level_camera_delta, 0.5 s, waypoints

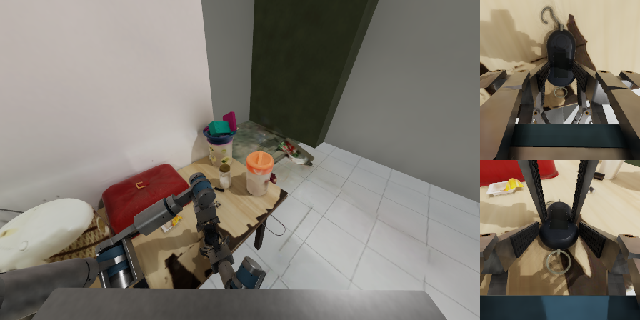R -136 758 366, -36 58 73, 90 0 44, 69. L -142 737 379, 1 100 0, 90 -1 44, 42. Base. Camera 777, 0 61 79, 100 0 0

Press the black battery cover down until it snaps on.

R500500500500500500459 L499494498500500500458 B500500500
